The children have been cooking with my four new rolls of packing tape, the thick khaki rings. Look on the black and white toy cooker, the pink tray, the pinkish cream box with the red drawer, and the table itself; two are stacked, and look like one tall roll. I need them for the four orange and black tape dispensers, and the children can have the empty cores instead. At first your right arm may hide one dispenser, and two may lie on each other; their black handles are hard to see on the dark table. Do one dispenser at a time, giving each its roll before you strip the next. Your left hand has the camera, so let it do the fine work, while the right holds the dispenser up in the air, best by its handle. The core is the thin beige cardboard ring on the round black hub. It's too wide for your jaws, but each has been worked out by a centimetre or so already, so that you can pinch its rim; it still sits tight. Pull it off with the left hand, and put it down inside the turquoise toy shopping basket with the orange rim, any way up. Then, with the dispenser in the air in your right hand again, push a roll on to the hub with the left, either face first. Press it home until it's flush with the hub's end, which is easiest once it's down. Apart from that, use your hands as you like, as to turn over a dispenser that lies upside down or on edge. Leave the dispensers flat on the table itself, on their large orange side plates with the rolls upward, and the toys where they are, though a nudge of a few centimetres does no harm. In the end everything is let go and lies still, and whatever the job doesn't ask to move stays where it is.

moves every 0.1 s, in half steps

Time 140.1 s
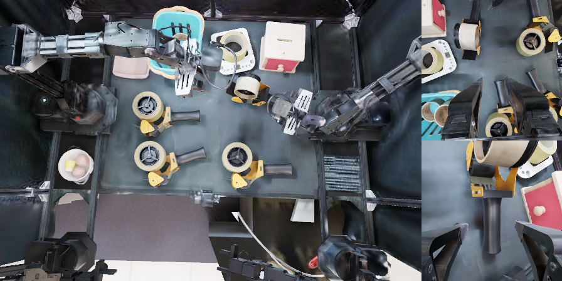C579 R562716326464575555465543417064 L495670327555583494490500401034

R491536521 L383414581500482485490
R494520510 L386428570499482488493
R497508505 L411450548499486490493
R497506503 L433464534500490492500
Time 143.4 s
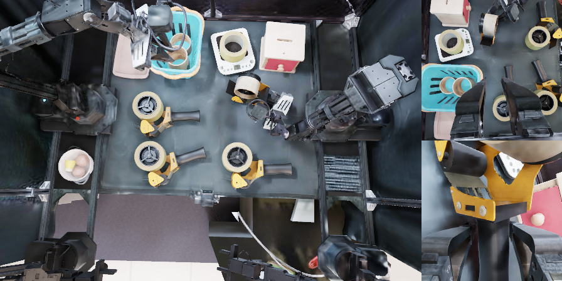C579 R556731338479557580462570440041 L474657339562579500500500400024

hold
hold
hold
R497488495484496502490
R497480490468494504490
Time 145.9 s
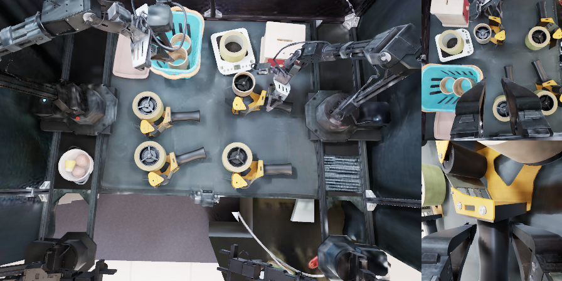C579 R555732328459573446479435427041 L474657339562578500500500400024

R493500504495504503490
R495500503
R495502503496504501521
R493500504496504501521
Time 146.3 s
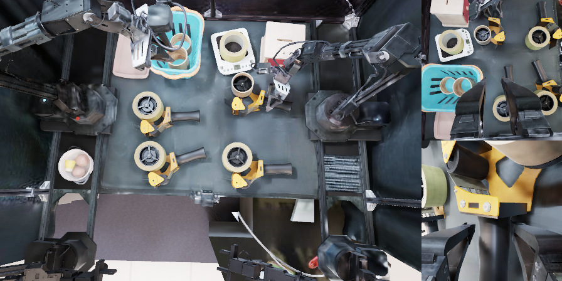C579 R554732328458572446479434428052 L474657339562578500500500400024

R497500503498504501516
hold
R502504499
R502504499
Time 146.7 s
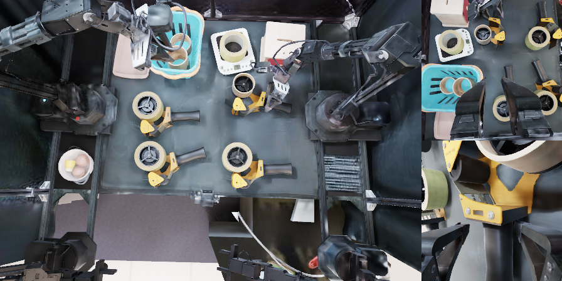C579 R553732328456572446478433429061 L474657339562578500500500400024

hold
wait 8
R512502505511492489500
R522502513523486479500
R522494519546482471500
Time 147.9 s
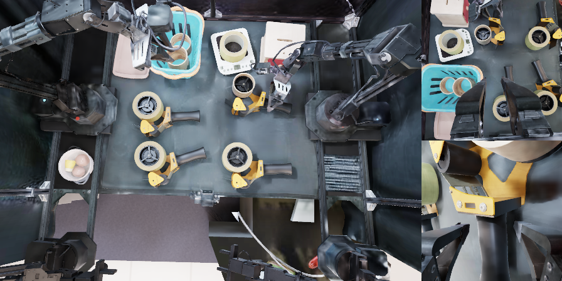C579 R557733329466580450473441424061 L474657339562578500500500400024

R516484521564480469500
R500486516573486479500
R487492514572490491500
R482498511558492501500
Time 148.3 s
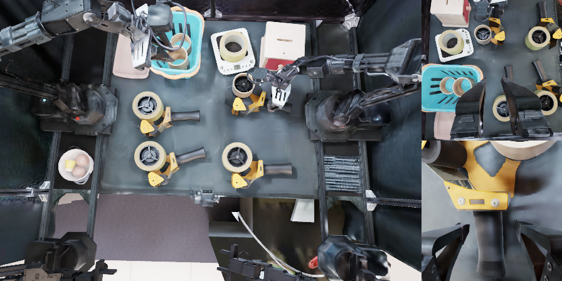C579 R558732331481597483471478407061 L474657339562578500500500400024

R483504507545494505500
R479512508533496506500
R475518507524496506500
R476518504518496506500
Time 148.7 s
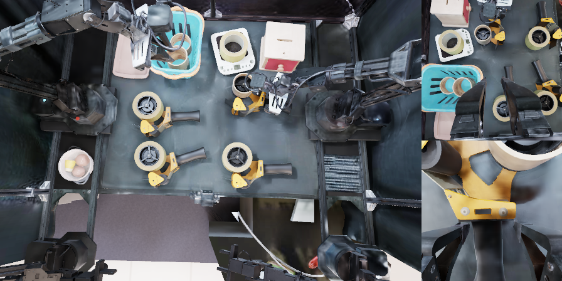C579 R556734332480598500471494404061 L474657339562578500500500400024

R482516501513496503500
R487510499509496502500
R489504497505496503500
R491500498
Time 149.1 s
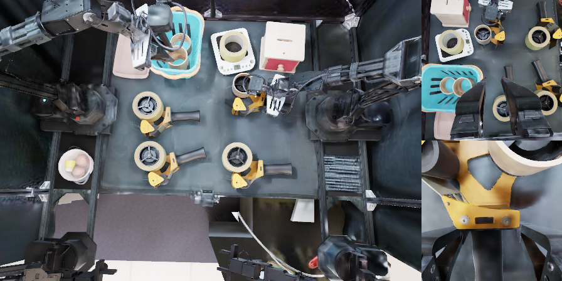C579 R555736333480598505472499404061 L474657339562578500500500400024

R493498496
R493498496501500502470
R493500496501498502470
R493498498501500502481
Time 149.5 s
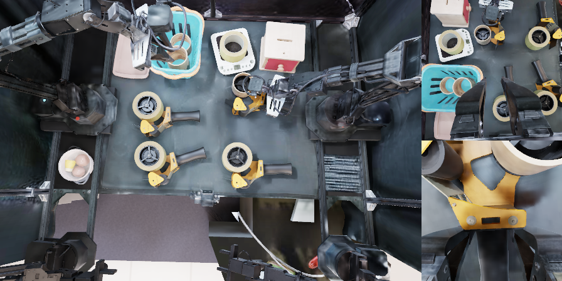C579 R554736332479598505473499404044 L474657339562578500500500400024

R496498499501500502488
R496500499501500502488
R494498500501500502488
R496498499
R496498499
R494498500
R496498499
R494498500
R496500499
R496500499
R496498499
R496500501
R496498499
R496498499
R496498499
R496498499
R488464503504500514507
R481428505506500523500
R475398507509500533500
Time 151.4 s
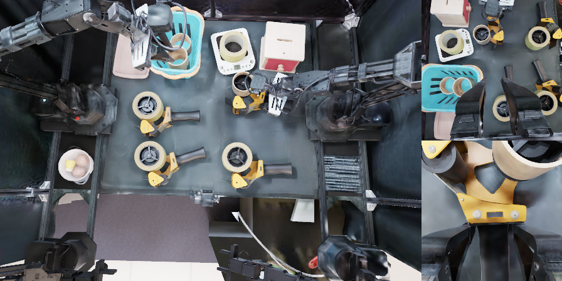C579 R553730332473596507473499404043 L474657339562578500500500400024

R473386507510502537500
R477406506508502531500
R478426504506500523500
R478438502505500519490
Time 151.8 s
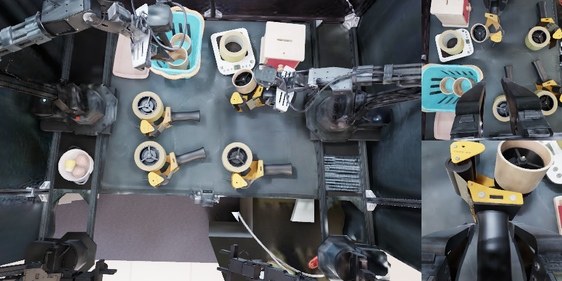C579 R552717333460591511472499404044 L474656339562578500500500400024

R478436502505500517490
R473404499504498515490
R472372497503496512490
R436352478502486516490 L525504502500502508500
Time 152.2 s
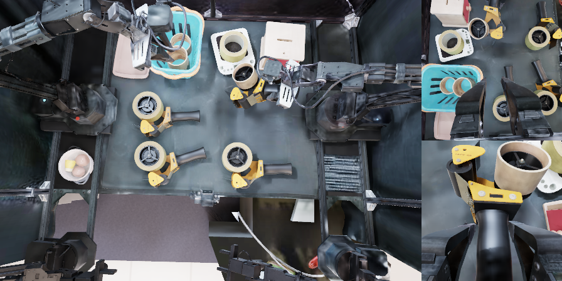C579 R550703333456589512472500404044 L475657339562579500500500400024

R403348455504476522490 L548506502500504515500
R383360434502468524490 L570516498500504523500
R384374423502466524490 L581520493500506525500
R409402437501474520490 L568520490499506521500
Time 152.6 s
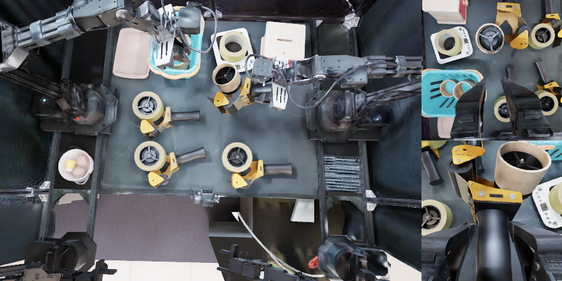C579 R536686324447585506487499401044 L485659340553585499498500400024

R431422452500480516490 L549516491500504515500
R458448474501488512490 L525506493500502508500
R476464486501494510490 L511498495
R484470494500498508490 L503494495
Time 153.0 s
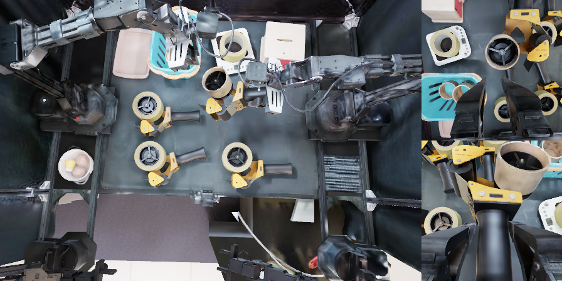C579 R529679319444583502495499400044 L491662340546589498497500400024

R486474495500498506490 L501494496
R486472495500498508490 L498494494
R487472497500498508490 L498494494
R489478497500498508490 L499494496
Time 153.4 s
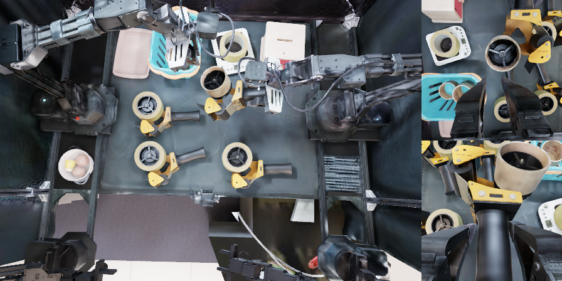C579 R528677318443582501495499400044 L491662339546589498496500400024

R493486498 L499498496
R498492499
R499494498
R500494500
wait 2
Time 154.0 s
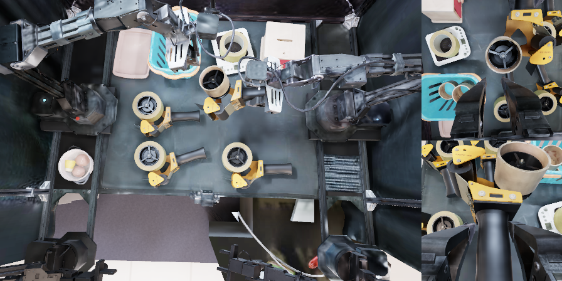C579 R527676318441581501496499400044 L491662339546589498496500400024

hold
hold
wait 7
L516516506497502505500
L535534514494506510500
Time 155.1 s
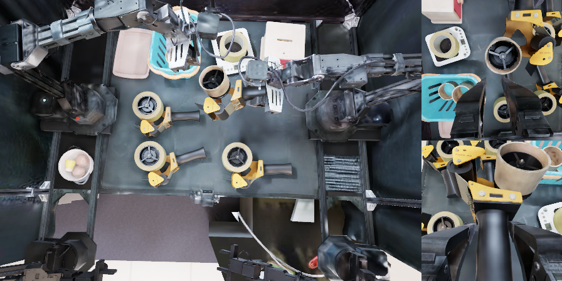C579 R527676318441581501496499400044 L493662339546589497495499400024

L553552521491508515500
L557562526490508517500
L545558521491504513500
L533550516494502508500
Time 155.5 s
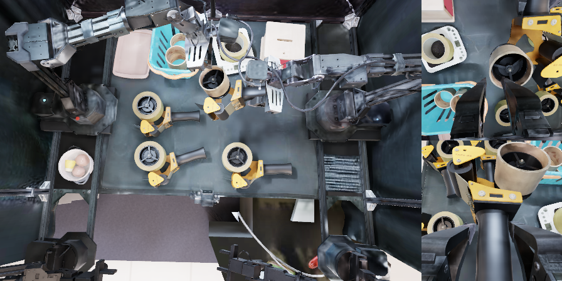C579 R527676318441581501496499400044 L501671341538592491492494401024

L524542506
L519536503
L510526506
L503520503
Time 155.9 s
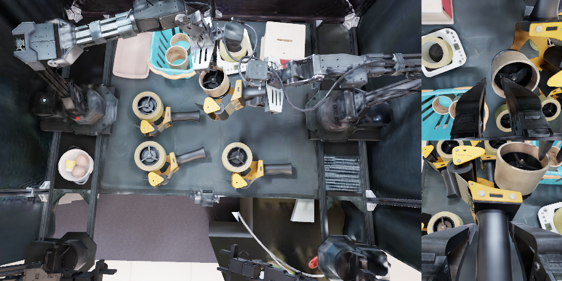C579 R527676318441581501496499400044 L504675341539592490492493401024

L499516504
L499516502
L499516502
L499518502
L499510502
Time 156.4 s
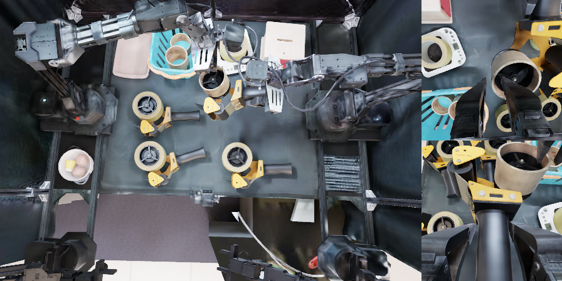C579 R527676318441581501496499400044 L504676341538592490491493401024

L499506502
L499502504
hold
L499502504
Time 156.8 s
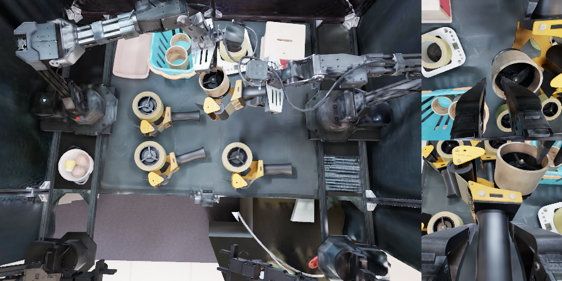C579 R527676318441581501496499400044 L504677341538592490491493401024

hold
hold
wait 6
L500498500500500500476
L501500502499500498476
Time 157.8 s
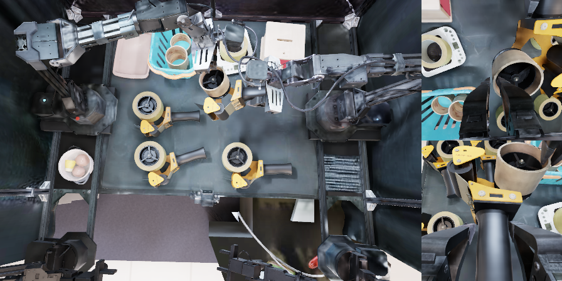C579 R527676318441581501496499400044 L504677342537592490491492401008

R498500499501500510505 L501498502501500498489
R496496499499500521500
R500500500501500518490 L501496502
R502500499501500510490 L501492502
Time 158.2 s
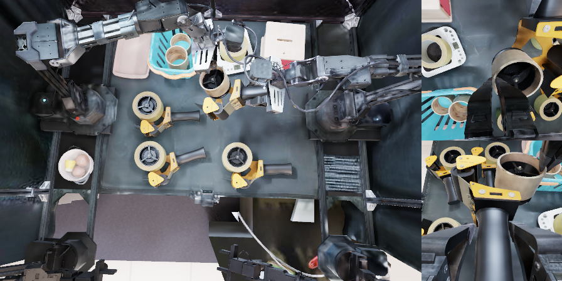C579 R526675318434575501496498400044 L504678342538592490491493401004

L500496500
R501504498 L499496498
R501504498 L499496498
L498494499494502500497
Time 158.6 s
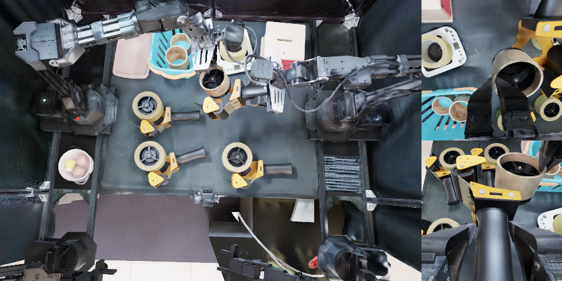C579 R527675318433575501496498400044 L504677342538592490491493401004

L498490501487504499497
L499494502482506501497
R504504499 L502494506480508501497
R504508499 L503494503490504501497
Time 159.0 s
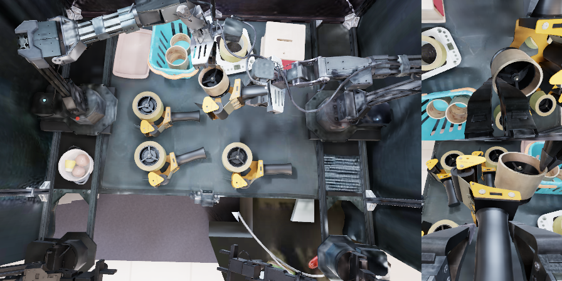C579 R526674318432573502496499400044 L503677342537591481489484402004

R504508499 L501488502500500500497
R504508499 L497484497518494499497
R502506499 L494476493532490498497
R501504498 L492472494534490497497
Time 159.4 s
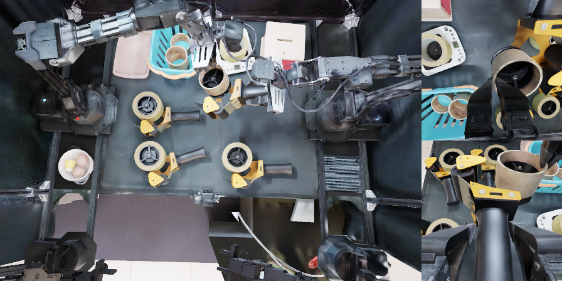C579 R527675318433574502496499400044 L503675342537592492493494400004

L493472496528490497497
L494478500514496496497
L495480503501500498497
L496488509481506499497
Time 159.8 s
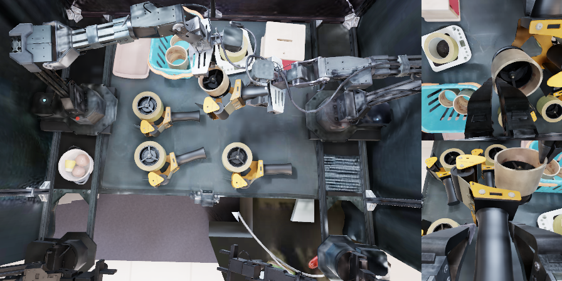C579 R527675318433574501496499400044 L502674341538593498494500400004

L499492513469512500497
L500490515469510500497
L501496510476508502497
R496494501 L501492502492504500497
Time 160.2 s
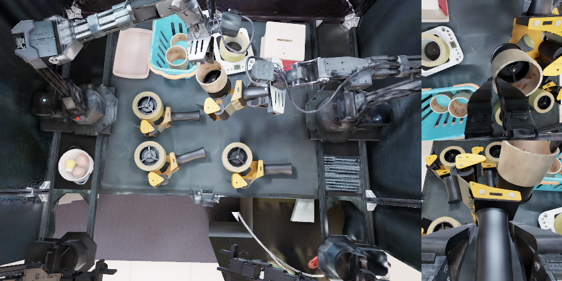C579 R527676318434575501496498400044 L501672343537591482489485402004

R496496501 L499486498504500501497
R497496503 L495478497513496501497
R496494501 L491464496516496498497
R496494501 L487452499512498497497
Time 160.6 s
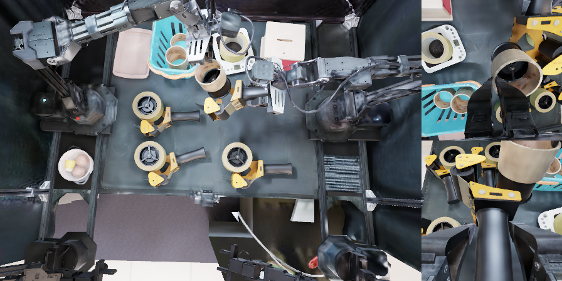C579 R527676318434575501496499400044 L500669343537592488491491401004

R496494499 L484446502506498498497
R496494501 L486450502
R498496501 L487454499
R498496501 L492468500
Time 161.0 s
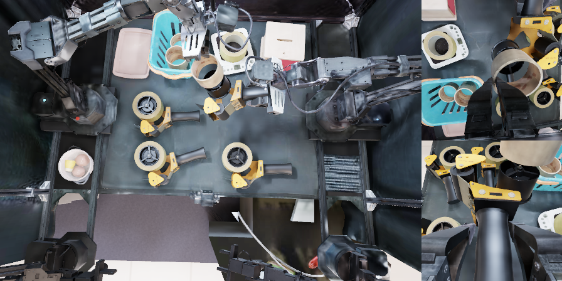C579 R527676318434575501496499400044 L498663343537592490491493401004

R498496501 L496480501
L499488502
L499488502
L499488502
